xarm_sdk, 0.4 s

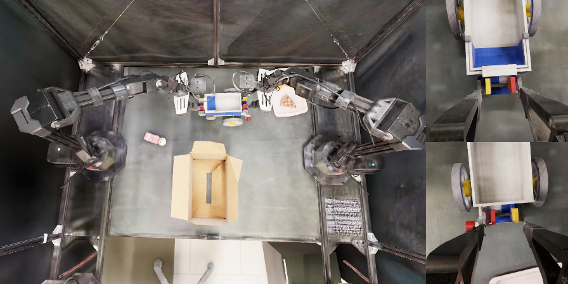R 209 -132 129, -1 41 -91, 100 1 -1, 43. L 201 70 113, 0 -55 -84, -100 -3 2, 43. Camera -144 -1 987, 21 1 -98, 2 -100 -1
right.set_servo_cartesian([209.4, -132.2, 129.1, -179.7, -24.2, 90.2])
right.set_gripper_position(562)
left.set_servo_cartesian([200.7, 70.0, 112.7, 178.6, -33.1, -87.3])
left.set_gripper_position(564)

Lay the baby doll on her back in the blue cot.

right.set_servo_cartesian([206.4, -144.0, 148.9, -180.0, -23.8, 90.8])
right.set_gripper_position(573)
left.set_servo_cartesian([201.5, 80.3, 139.6, 179.2, -33.9, -87.3])
left.set_gripper_position(571)
